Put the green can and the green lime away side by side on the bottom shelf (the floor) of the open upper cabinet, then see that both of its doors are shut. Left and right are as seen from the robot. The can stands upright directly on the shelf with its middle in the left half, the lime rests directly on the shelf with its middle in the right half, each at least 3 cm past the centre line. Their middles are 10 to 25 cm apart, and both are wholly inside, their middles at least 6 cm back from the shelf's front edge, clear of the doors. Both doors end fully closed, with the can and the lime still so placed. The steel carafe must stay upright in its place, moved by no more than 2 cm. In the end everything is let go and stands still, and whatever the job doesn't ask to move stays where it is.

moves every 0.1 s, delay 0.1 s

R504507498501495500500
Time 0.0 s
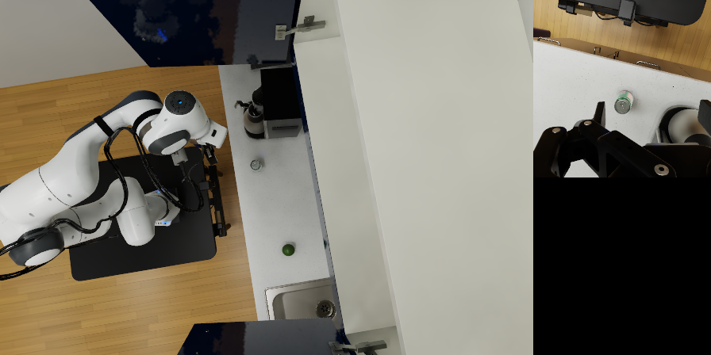C586 R450741292498599484463514592088e352666233

R508514497501491499500
R517531493503480498500
R525544490504472497500
R532557485506465496500
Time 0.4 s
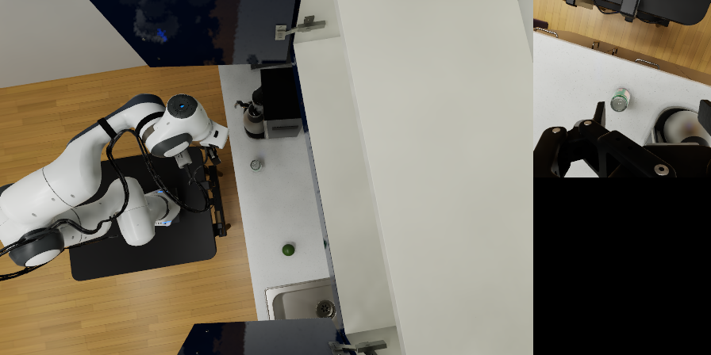C586 R452745291500599486454513588088e352666233

R535564483507461495500
R536568483510460494500
R536569483512460494500
R535567484514462493500
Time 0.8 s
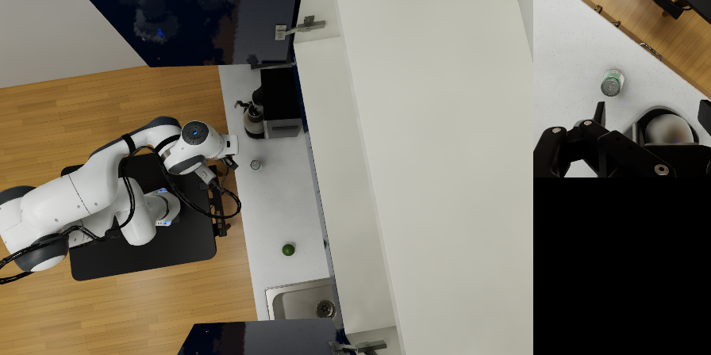C586 R463763287508600496426509566088e357665231

R534565486516464493500
R531559490517470495500
R528553492517474496500
R527546494516479496500
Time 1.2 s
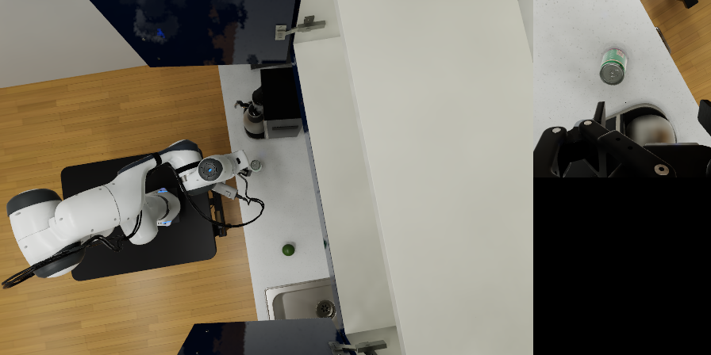C586 R472782282511598516408505539088e369663228

R526541495515481496500
R526537495514484496500
R527534495514485496500
R531535494515485496500
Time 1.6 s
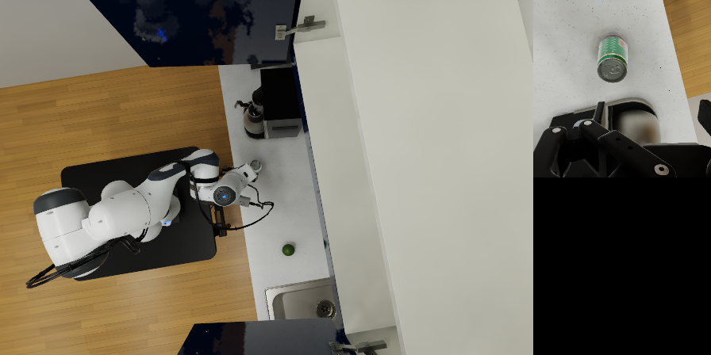C586 R476795280508593535402500522088e384662230

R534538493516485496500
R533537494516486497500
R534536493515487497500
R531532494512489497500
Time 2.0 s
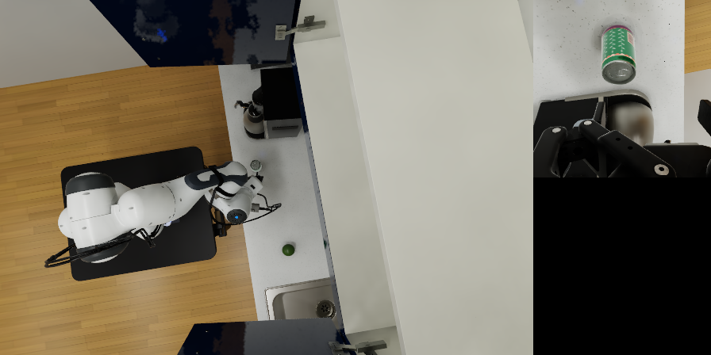C586 R481805278504585552400498509088e398664239

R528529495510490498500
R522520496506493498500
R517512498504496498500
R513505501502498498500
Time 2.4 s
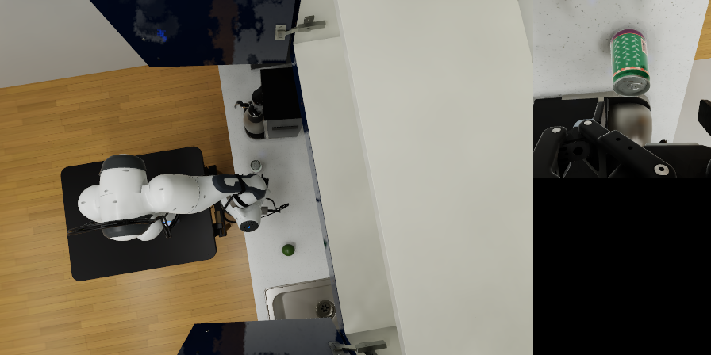C586 R486812276499580560400498501088e411669250

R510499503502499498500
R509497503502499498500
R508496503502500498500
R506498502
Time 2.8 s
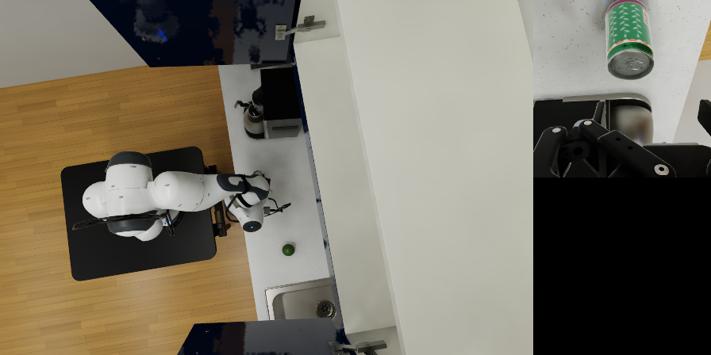C586 R487813276498580560400498500088e413671252

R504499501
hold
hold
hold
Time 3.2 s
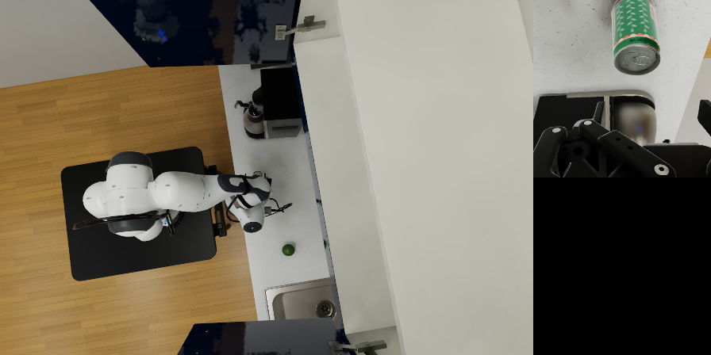C586 R489813276500579561400500500088e413671252

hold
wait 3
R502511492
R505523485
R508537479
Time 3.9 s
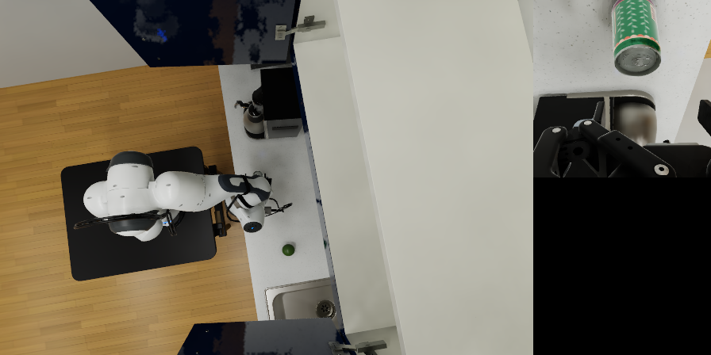C586 R489814276500579561400500500088e415672253

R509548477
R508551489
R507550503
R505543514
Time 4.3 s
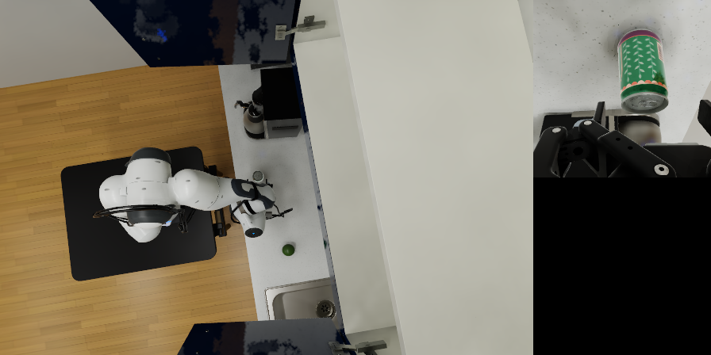C586 R491825270501578562400500501088e424678257

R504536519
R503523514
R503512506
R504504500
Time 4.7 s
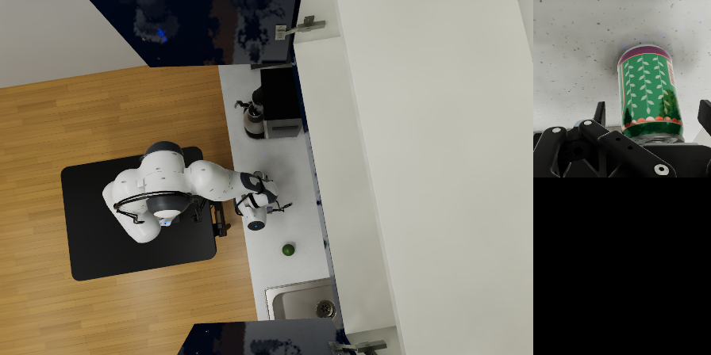C586 R491835276499579562400499500088e430686262

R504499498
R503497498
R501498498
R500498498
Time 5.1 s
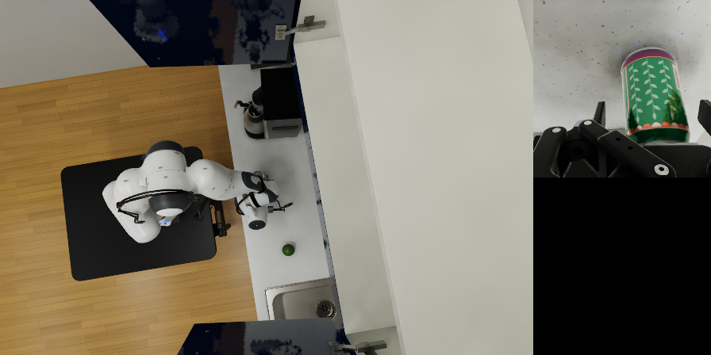C586 R492836276499579562400499500088e431687263

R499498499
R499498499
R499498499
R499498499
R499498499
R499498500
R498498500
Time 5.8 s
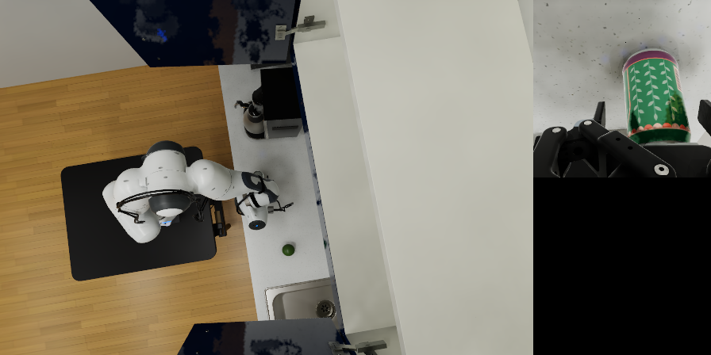C586 R492836275500579561400500500088e431687263

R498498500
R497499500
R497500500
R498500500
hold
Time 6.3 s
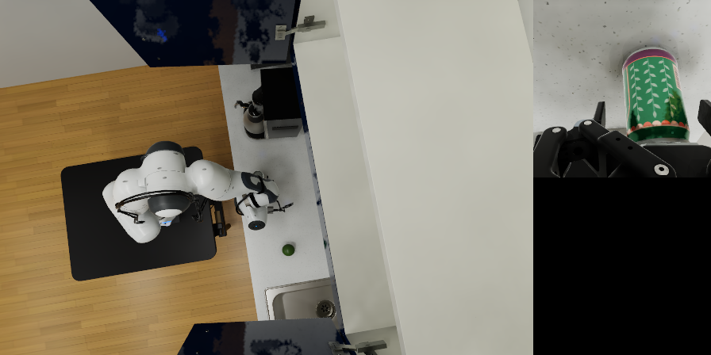C586 R492836275500579561400500500088e431686262

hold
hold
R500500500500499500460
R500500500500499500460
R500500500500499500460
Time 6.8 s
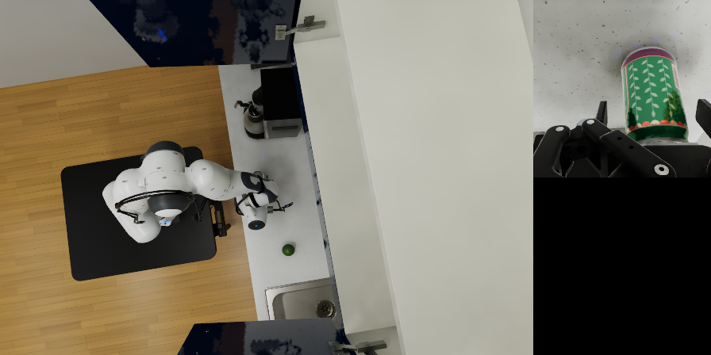C586 R492836275500579561400500500074e431686263

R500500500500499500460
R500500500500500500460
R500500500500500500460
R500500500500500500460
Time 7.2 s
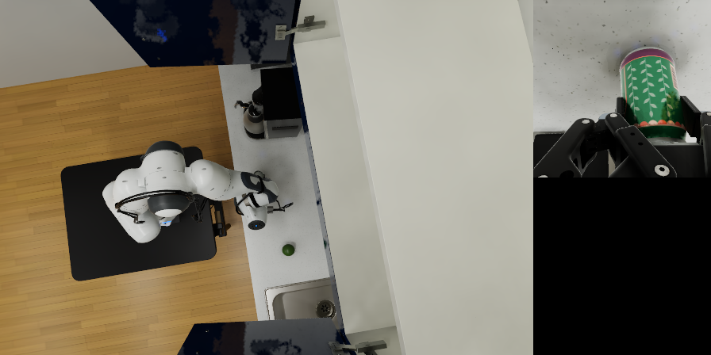C586 R492836275500579561400500500055e431686262

R500500500500500500460
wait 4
R500488497
R500475495
R499450491
R499428489
